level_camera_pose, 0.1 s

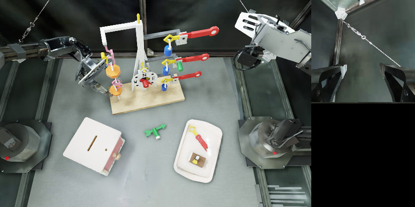R 348 490 510, 40 55 73, -88 0 48, 62. L -142 698 377, 67 54 -51, -59 -3 -81, 46. Camera 821, 1 91 42, 100 -1 0
R587623378540555573412500548062 L464674344567554449441497419046

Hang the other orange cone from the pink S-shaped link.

R587623378540555573412501548062 L466675344567554449441496419031
